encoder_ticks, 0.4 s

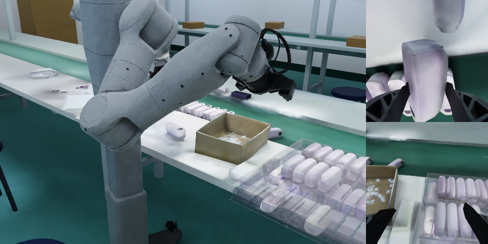R joints -132 -63 168 -130 15 48 83, 252 -403 287, 74 30 -60, 38 -92 1, 82. L joints -21 -2 49 -118 58 -31 -38, 356 335 78, 33 -4 -94, -10 99 -8, 43. Camera -390 -1051 557, 46 81 -36, 87 -50 0
548,1330,3957,574,2220,2598,2988,82,1810,2027,2608,705,2711,1694,1617,43

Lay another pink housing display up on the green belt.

548,1330,3957,574,2220,2598,2988,82,1836,2032,2660,1048,2733,1655,2214,28
